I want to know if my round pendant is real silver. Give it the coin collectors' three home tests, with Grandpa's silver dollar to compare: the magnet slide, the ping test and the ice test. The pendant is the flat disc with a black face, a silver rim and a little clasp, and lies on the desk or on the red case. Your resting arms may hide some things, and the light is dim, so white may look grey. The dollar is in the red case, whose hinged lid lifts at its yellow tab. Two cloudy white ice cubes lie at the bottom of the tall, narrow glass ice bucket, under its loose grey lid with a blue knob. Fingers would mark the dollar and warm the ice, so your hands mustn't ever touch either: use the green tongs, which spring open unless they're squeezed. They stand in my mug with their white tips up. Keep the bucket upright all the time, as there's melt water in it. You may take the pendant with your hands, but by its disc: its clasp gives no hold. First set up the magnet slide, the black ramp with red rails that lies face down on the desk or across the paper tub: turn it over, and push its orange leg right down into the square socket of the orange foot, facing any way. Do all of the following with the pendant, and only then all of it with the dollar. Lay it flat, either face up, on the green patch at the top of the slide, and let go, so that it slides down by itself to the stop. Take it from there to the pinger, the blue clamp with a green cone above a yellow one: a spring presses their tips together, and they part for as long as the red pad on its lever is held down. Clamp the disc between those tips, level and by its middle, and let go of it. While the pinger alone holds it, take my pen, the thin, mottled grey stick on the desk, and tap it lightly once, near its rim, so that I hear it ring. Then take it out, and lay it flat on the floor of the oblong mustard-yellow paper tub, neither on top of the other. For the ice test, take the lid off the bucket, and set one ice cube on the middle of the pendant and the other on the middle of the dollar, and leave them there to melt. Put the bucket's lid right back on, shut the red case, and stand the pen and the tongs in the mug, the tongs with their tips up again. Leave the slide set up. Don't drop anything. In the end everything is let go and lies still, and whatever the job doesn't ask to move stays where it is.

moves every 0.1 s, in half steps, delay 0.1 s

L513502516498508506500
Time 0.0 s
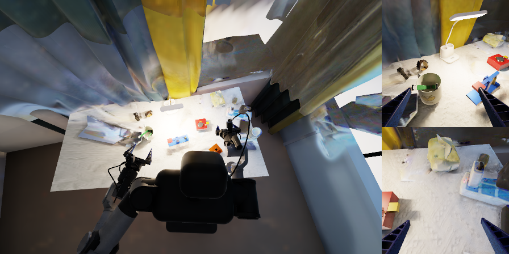C572 R563800351493558581599496511104e568764231 L427769305530526592595498470104e403707189

L526506531496516509500
L538502547497524512489
L541506555494528515489
L531500540497520512494
L532500538498520510492
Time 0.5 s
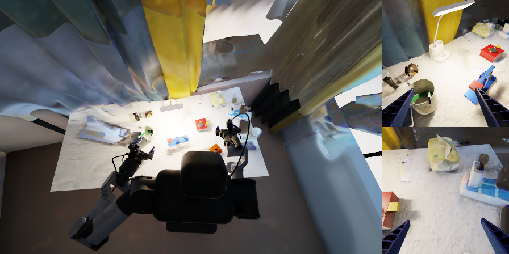C572 R563800351493558581599496511104e568764231 L434771314542534584589506454094e391708202

L540508548494524513492
L533504540495520511500
L535506535494522513493
L546512540493528517493
L557510534494532519490
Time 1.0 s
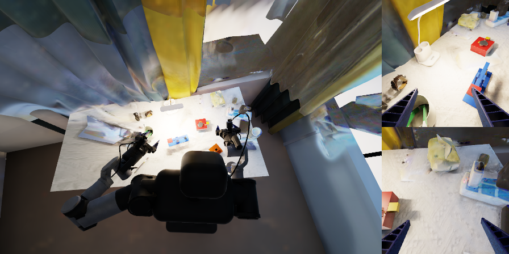C572 R563800351493558581599496511104e568764231 L444773324554543573576512436082e381704224

L558512521494534519493
L562514503492534518491
L562514492491532520494
L567512481492532518491
L571512476494534519494
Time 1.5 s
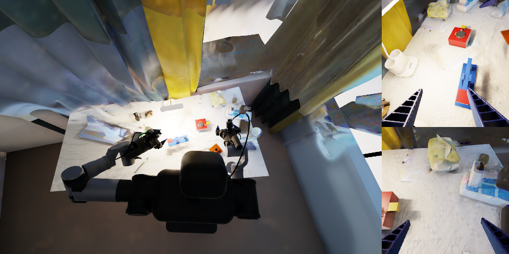C572 R563800351493558581599496511104e568764231 L460776326563557552552517417067e379694253

L548510484495524515500e517480562
L554510480495528517494e521484566
L564512478492532518494
L546504485495522511500
L539504484497522512495
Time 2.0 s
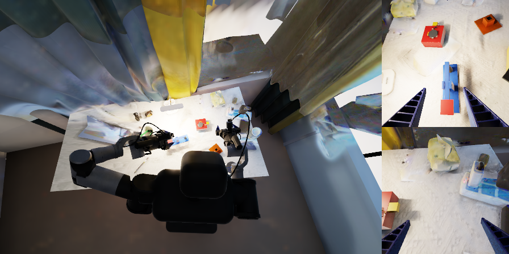C572 R563800351493558581599496511104e568764231 L473779321565568533529518406058e384691269

L550514470493528517495
L541504481496518509500e517516536
L531506474498516510500e515518526
L540510454494524515500
L539504460495522511500
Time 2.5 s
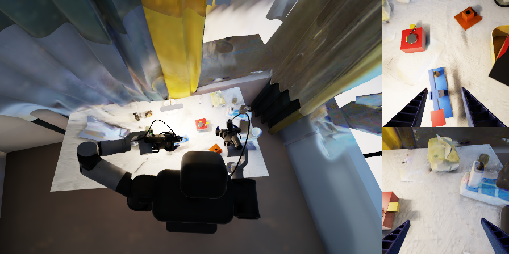C572 R563800351493558581599496511104e568764231 L483782314561577518509515402053e389693279

L531504459496520509500
L531508444494522513500
L532504442495522511500
L530504441495522511500
L528506436494522513500
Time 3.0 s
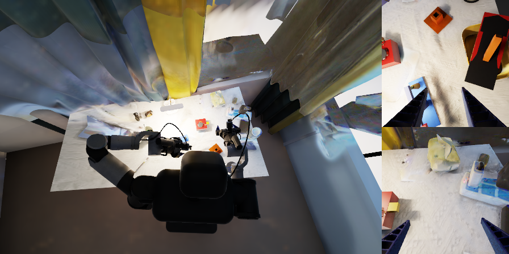C572 R563800351493558581599496511104e568764231 L491783301554584503488511401053e396696289

L529506434495522511500e539526536
L525506441495520511500e538526532
L523502451494516508500
L519500460498514506500
L515502470498512506500
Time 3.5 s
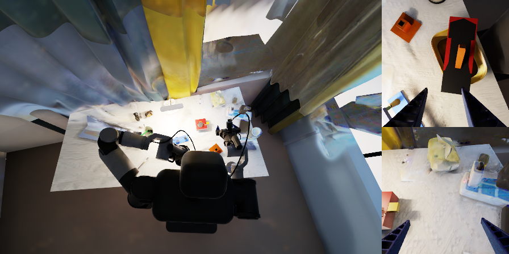C572 R563800351493558581599496511104e568764231 L498785286545589490471504404053e406701298

L510502476498508504500
L507502483498506504500
L505502483498506504500
L506502487499506502500
L504502491
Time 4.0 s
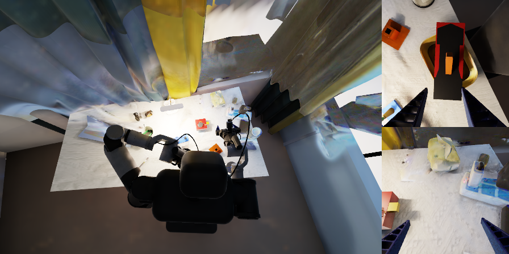C572 R563800351493558581599496511104e568764231 L500785281541590485464501407053e411702301

L504502491499504502500
L504502491
L504502491500502504500
L501502492500504504500
L502500494
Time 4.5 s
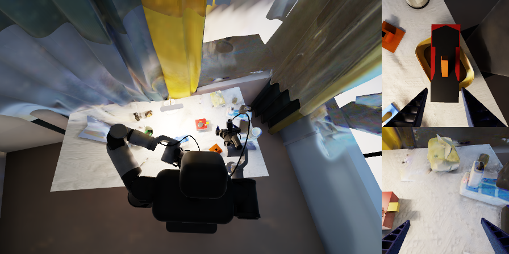C572 R563800351493558581599496511104e568764231 L501786278539591484461500408053e414703303

hold
hold
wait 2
L510524498498500499492
L520546494497502497492
Re535494500 L524560489495502496491
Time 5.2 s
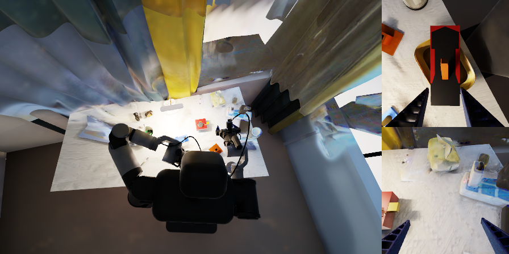C572 R563800351493558581599496511104e569764231 L503789278539590483460500408048e416706304

Re545490502 L526564490494502498494
L517544492
L513534495
L516534494
Re525494502 L508522492498500499460
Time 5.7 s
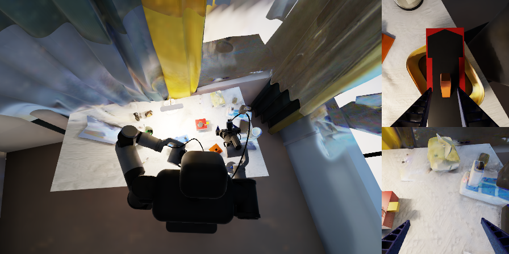C572 R563800350493559581599496511104e574763231 L509801276541589480459499409041e421715304

Re525494502 L502508496498500499460e496514494
L500502500500500500474e495510496
L500500500500498500487
L500500500500500500487
L500500500500500500487
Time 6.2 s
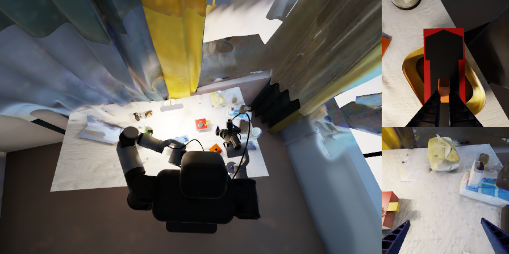C572 R563800351493558581599496511104e577762231 L509803275541589480459498409014e422718303

L500472500
L500444500
L508426508498496495490
Re521494502 L507426514493492491490
Re523492503 L507442514493494491490
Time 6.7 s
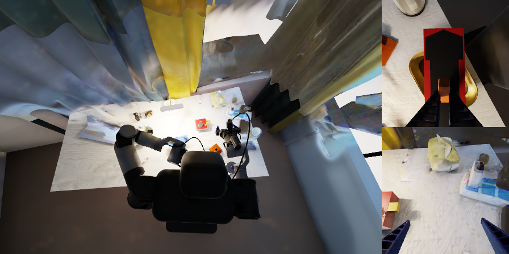C572 R563800351493558581599497511104e577762231 L509792276542588479461496408014e420712304

R497486492505494493500 L508464521489488486490
R495472487512490488500 L510474528479480482490
R494460480519486482500 L506480537478474482490
R490454474520484480500 L507480538478474482490
R489448469520482478500 L506480535476476481490
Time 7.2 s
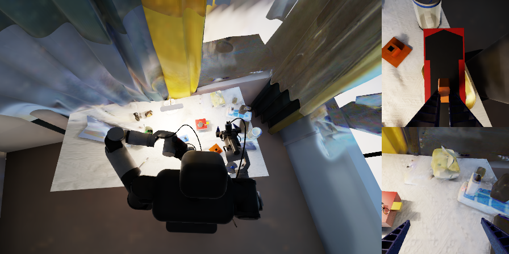C572 R562793348492551586597485518104e582759225 L511783281557577473474486405014e409709299

R491444470523480477500 L507480538478474482490e464524467
R491446470523480477500 L507482538478474482490e467530466
R489448469523482477500 L508480536476476479490
R489448469523482477500 L505480539476474481490
R489448469521482476500 L505480539476474481490
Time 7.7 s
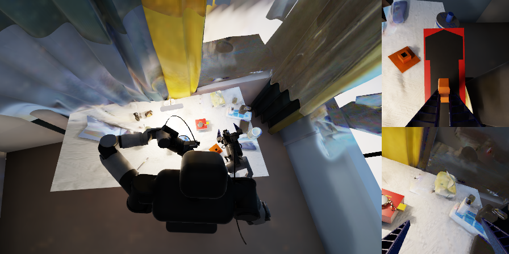C572 R560778341485533593587460528104e587753212 L513778290575559472490467406014e401715291

R491446470521482476500 L506480537478474482490
R491446470523482477500 L506480537478474482490
R493448471523482477500 L506480537476476481490
R493450471521482476500 L506480537476476481490
R493456471521482476500 L504480537478476482490
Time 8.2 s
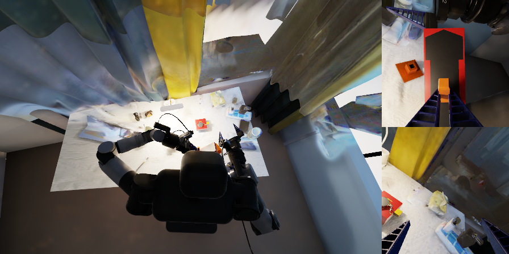C572 R557764333474517595571436531104e593744202 L514772299590539479503447415014e398722284

R490462472523482477500 L505480535478476482490
R490474472524482475500 L506480537476476481490e501546463
R490486472522484475500 L506480537476476481490e504550460
R490498474521484476500 L504478537476474481490
R487502475521482476500 L504478537476474481490
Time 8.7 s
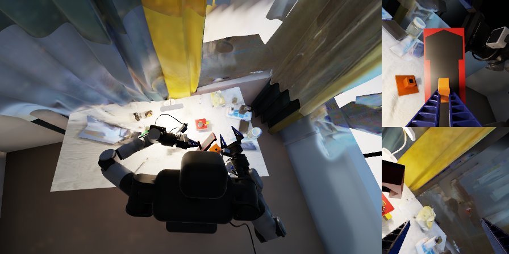C572 R553755326460503592549417525104e595737197 L516767308598520493509429430014e398733275

R490506474521484476500 L505480535476476481490
R488504473521484476500 L503480534476476481490
R489506476521484476500 L502480536476476481490
R489504476523482477500 L504480537476476481490
R489504476523482477495 L504478537478476482490e517538461
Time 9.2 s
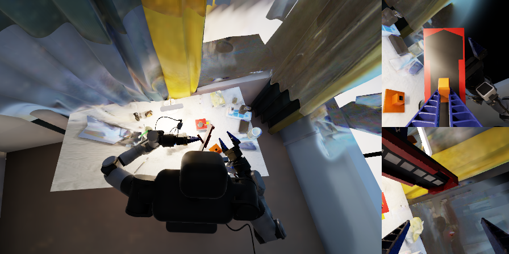C572 R548755319444495583527404512104e594736195 L517762317599503512508414450014e400741268

R489504476523484477495 L503478534478476482490e518536460
R487502475523484477500 L503476534476476479490
R486502477521484476500 L504478532476476481490
R494502489513490486500 L501484518487486490490
R490502498512492488500 L501484513490490489490
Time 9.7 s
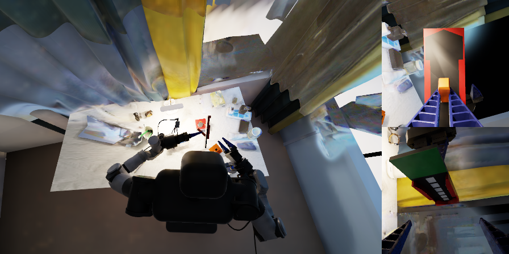C572 R544755312431492572507400495099e595737197 L518757325594492533502404471014e404749259

R483502499513490486500 L501484522486486487490
R483500499512492488500 L503488519487488490490
R488500503508494492500 L500488511494492493490
R489502506504496495500 L499490506496494494490
R491502507 L500492504497496497490
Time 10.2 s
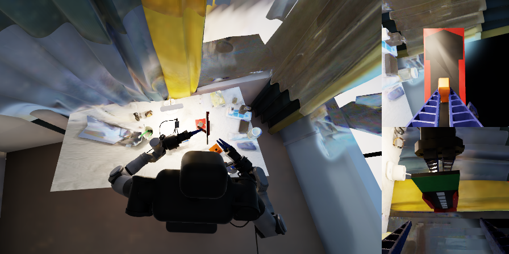C572 R540755312425492566498401486099e597739201 L518755329590489542497402480014e406751257

R493502506503498497500 L500494504497498497490
R493500506 L500494504497498497490
R493502506503498497500 L500494504497496497490
R493502506504498495500 L498494504
R497502503 L499494502
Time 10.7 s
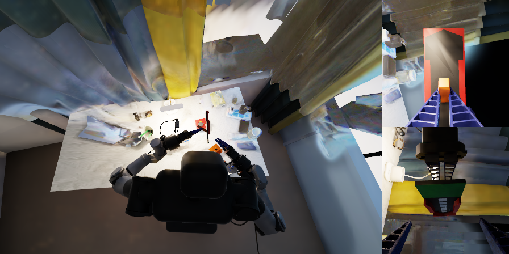C572 R538755314423492564496402483099e597740203 L519754330588488545496402482014e407752256

L499496502
L499496502
L499496502
L499496502
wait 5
R482500516
R464498532
R449490541499500502491
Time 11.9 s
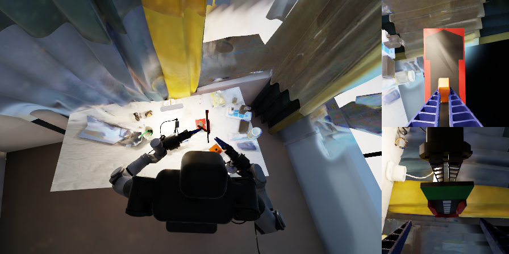C572 R535756316423493564494402483099e598742205 L519754330588487545495402482014e407753255

R442490543501500503491
R464490523501498503495
R475492517501498503495
R473494523500500500495
R480494515499500502460
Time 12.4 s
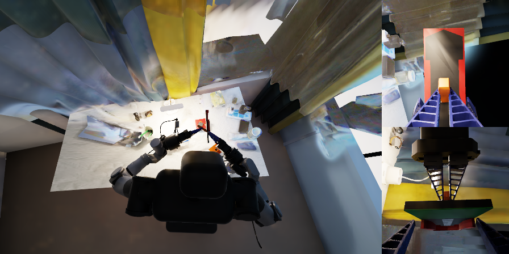C572 R526756324424493564495402483088e597747213 L519754330588487545495402482014e407753255

R492494503501498503460
R498498499500500500460
R498500499500500500460
R498500499500500500460
R498500499500500500460
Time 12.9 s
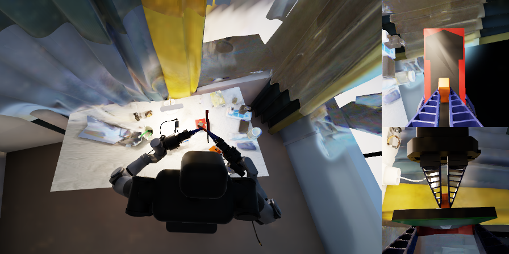C572 R524755325424493564495402483072e597748215 L518754331588488546495402482014e407753255

L500500500500500500537
L500500500500500500537
L500502500500500500528
L497506501499498502509
L497508503
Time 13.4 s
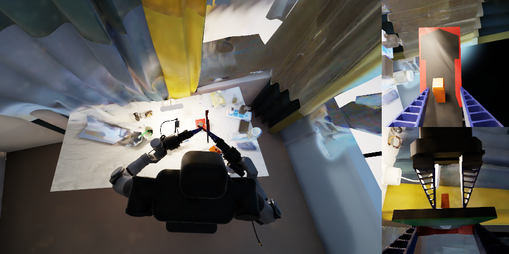C572 R524755325424493564495402483072e597748215 L519753330588486545494402482049e408753255

L497510503
L497510503
L497510501
L477514492
L460516482
L455518483
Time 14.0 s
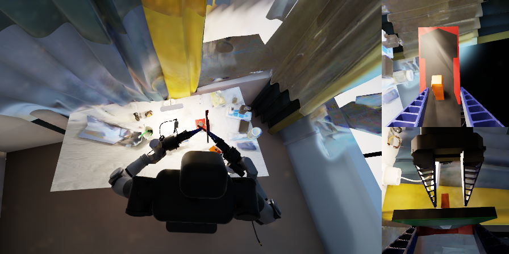C572 R524755325424493564495402483072e597748215 L516753329588486545494402482050e406752254

L461514483
L468514488
L474514491
L481512494
L485510495
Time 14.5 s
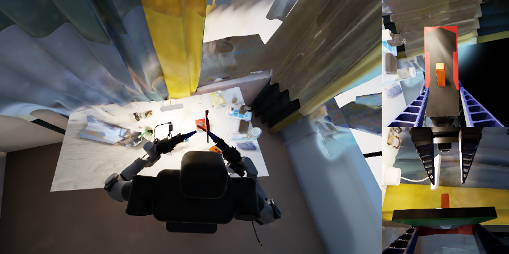C572 R524755325424493564495402483072e597748215 L509754325588487545494402482050e402750247

L485510495
L486512496
L488512497
L488510497
L486510496
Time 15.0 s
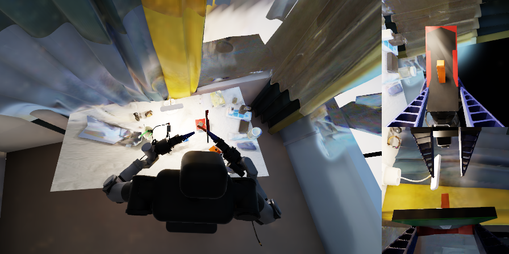C572 R524755325424493564495402483072e597748215 L506754324588487545494402482050e401749245

L486510496
L492510499
L496510500
L497510501
L497510501
L497510501
L497510501
L497510501
L497508501
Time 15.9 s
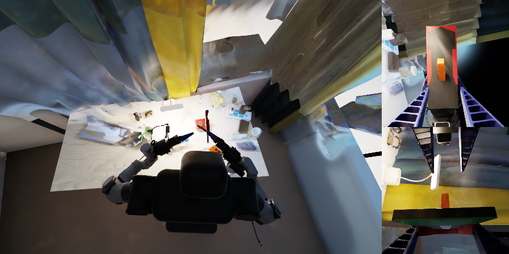C572 R524755325424493564495402483072e597748215 L505755323588487546495402482050e400748243

L497506501
hold
hold
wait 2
R503508497500496491490
R507514494500492485490
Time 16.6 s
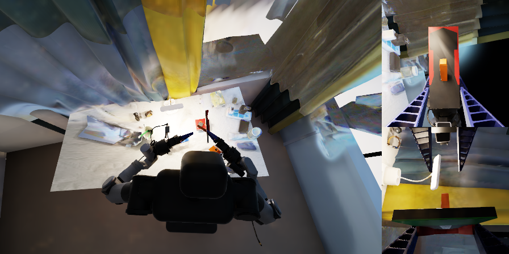C572 R524755325423494564494402483072e599747216 L504756323588487546495402482050e400748243

R512522492500488476490
R514528489499486471490
R516530489499486467490
R514530489499484467490
R514530489499484467490
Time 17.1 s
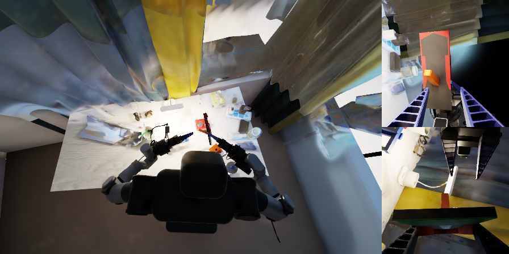C572 R527761323417513554473405482072e611736222 L504756323588487546495402482050e400748243

R514532489499484467490
R515530487499484467490
R515530487499484467490
R515530487500484465490
R516530489500484465490
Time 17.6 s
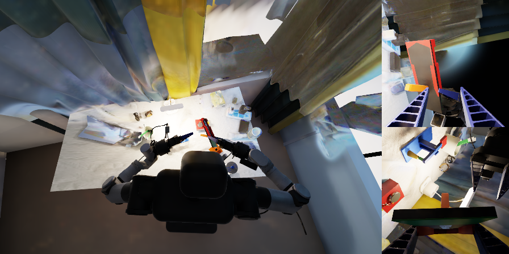C572 R531769319418539542449417477072e622719234 L504756323588487546495402482050e400748243

R516530489499484467490
R516530487499484467490
R516530487499484467490
R518530488499484467490
R517530490500484465490
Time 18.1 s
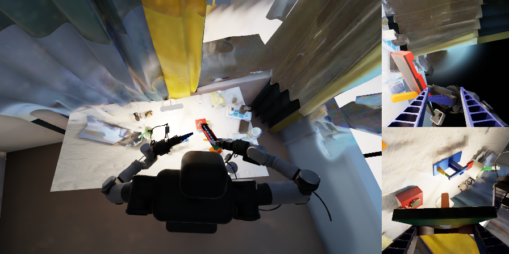C572 R535777316428563530430435469072e625702248 L504756323588487546495402482050e400748243

R517528490500484465490
R516526489501484468490
R517526490500484470490
R516526489500484470490
R517526492501484468490
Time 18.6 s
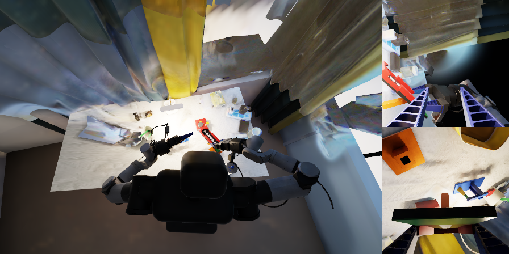C572 R540785313448583520419459458072e624698256 L504756323588487546495402482050e400748243

R513526490499484467490
R513526490498484469490
R513524490499484471490
R514522493500486474490
R509516495500490480490
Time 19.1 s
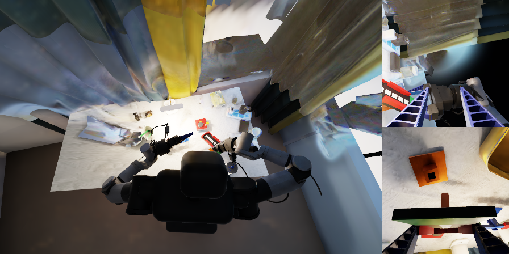C572 R544791310471595513417482447072e620704264 L504756323588487546495402482050e400748243

R508514497500494485490
R508514497500494485490
R506512496499494487490
R505510498500494489490
R508512497501494487490
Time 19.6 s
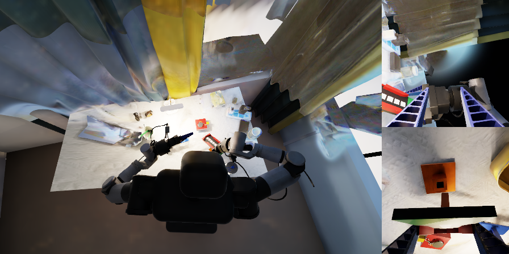C572 R546795309484598511419494441072e617708270 L504756323588487546495402482050e400748243

R508512497499494487490
R503508497500496491490
R503504503
R504502502
R504502502
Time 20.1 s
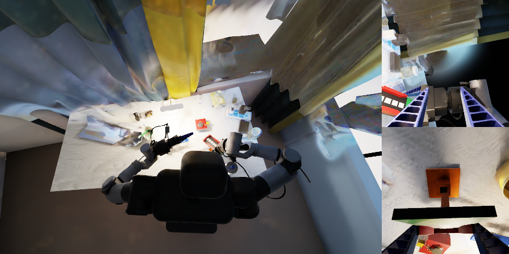C572 R547797308491599510421500438072e615711273 L504756323588487546495402482050e400748243

R504502502
R504502502
R504502502
R504502502
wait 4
R501506498
R503512497
R502514494
R502514496
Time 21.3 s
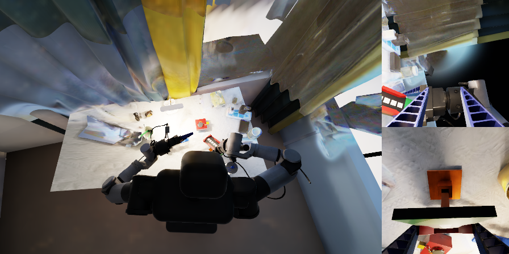C572 R548798308492599511421500439072e615711272 L504756323588487546495402482050e400748243

R499514497
R498514499
R498510499
R498504499
hold
